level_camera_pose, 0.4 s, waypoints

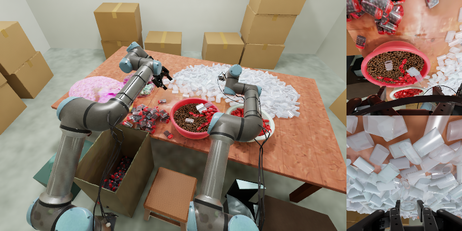R 424 821 1165, 9 72 69, -100 5 7, 35. L -23 677 910, 69 70 -18, 35 -10 93, 88. Camera 952, 0 73 69, 100 0 0
R606705541509572569400505507035 L494669477569570482535490593088

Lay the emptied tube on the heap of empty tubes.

R609710546513567573401500517016
